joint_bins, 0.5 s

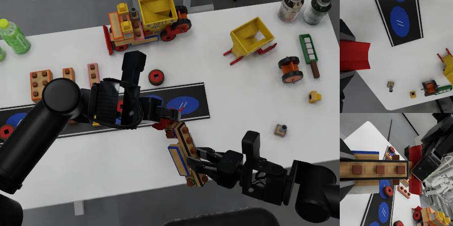R joints -18 -63 74 -123 -67 -7 -5, 314 -45 157, 51 79 -35, 63 -61 -48, 31. L joints -56 37 -62 -88 137 60 42, 417 7 216, -1 -62 -79, -30 -75 59, 44. Camera 140 51 1113, 30 -5 -95, -16 -99 0

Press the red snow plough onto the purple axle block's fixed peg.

128 128 129 128 128 128 128 0 126 129 128 128 132 131 129 141
